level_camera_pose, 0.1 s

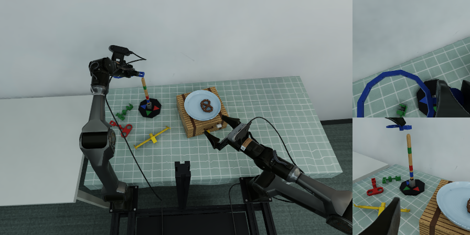R 140 717 370, -69 13 71, 72 8 69, 100. L -220 679 634, 24 74 63, 94 -1 -35, 17. Camera 981, -2 87 50, 100 2 0
R535679342431513571572508569100 L445670408524574563594499465017

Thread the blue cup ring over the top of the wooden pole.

R535679342430513571572508569100 L445671408524574563594500466000
